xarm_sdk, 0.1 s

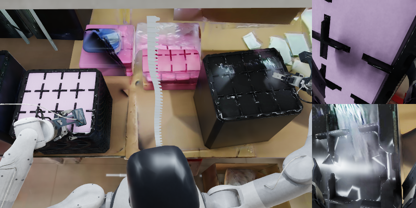R 530 -557 340, 69 32 -65, 7 -92 -38, 113. L 321 368 294, 45 -21 -87, -88 -30 -38, 112. Camera -5 -4 1216, 42 1 -91, 0 -100 -1
right.set_servo_cartesian([530.2, -557.4, 339.8, -149.7, -41.5, -17.0])
right.set_gripper_position(761)
left.set_servo_cartesian([321.4, 367.7, 294.4, -156.5, -18.6, -79.1])
left.set_gripper_position(757)

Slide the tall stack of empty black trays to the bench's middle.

right.set_servo_cartesian([529.6, -540.2, 338.7, -148.4, -41.0, -15.8])
right.set_gripper_position(725)
left.set_servo_cartesian([329.6, 374.6, 299.4, -155.5, -18.3, -77.9])
left.set_gripper_position(724)
